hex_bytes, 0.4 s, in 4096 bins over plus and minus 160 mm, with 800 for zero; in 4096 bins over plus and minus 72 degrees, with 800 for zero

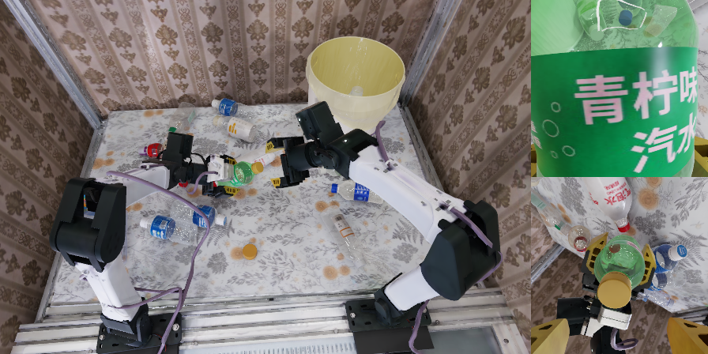R 5 629 440, -66 69 28, 18 51 -84, 63. L -100 747 479, 86 48 16, 1 31 -95, 58. Camera 860, -2 84 54, 100 2 0

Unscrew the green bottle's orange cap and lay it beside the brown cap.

7F87FF7F67FA7FE7FD51F8008007FB7FC7F7806CE1
